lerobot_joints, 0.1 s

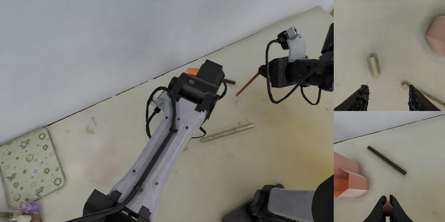R joints -46 83 65 -46 -36 -26, 304 -400 168, 68 15 -72, -10 -95 -29, 6. L joints -56 132 124 -77 -5 -78, 279 -146 95, 12 -3 -99, 38 -92 7, 41. Camera 104 -2 700, 37 -19 -91, -46 -89 0
{"right_j1.pos": -46.2, "right_j2.pos": 83.1, "right_j3.pos": 65.3, "right_j4.pos": -45.8, "right_j5.pos": -36.3, "right_j6.pos": -25.6, "right_grip.pos": 7, "left_j1.pos": -55.7, "left_j2.pos": 131.8, "left_j3.pos": 124.0, "left_j4.pos": -76.9, "left_j5.pos": -4.9, "left_j6.pos": -78.4, "left_grip.pos": 43}

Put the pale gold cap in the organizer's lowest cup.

{"right_j1.pos": -46.2, "right_j2.pos": 83.1, "right_j3.pos": 65.3, "right_j4.pos": -45.8, "right_j5.pos": -36.3, "right_j6.pos": -25.6, "right_grip.pos": 0, "left_j1.pos": -54.4, "left_j2.pos": 132.1, "left_j3.pos": 121.7, "left_j4.pos": -79.3, "left_j5.pos": -1.1, "left_j6.pos": -81.8, "left_grip.pos": 44}
